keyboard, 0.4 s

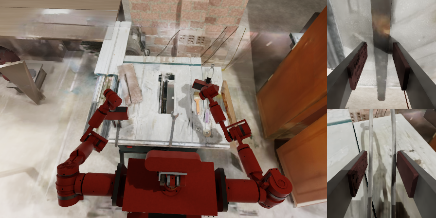R 325 1105 825, 31 57 77, 93 0 -37, 36. L -281 1142 498, -1 98 -18, 100 1 -1, 31. Camera 1156, 1 88 48, 100 -1 0

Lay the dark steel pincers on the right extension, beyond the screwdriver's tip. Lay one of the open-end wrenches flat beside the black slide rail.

R> d3 f31 w3 x14
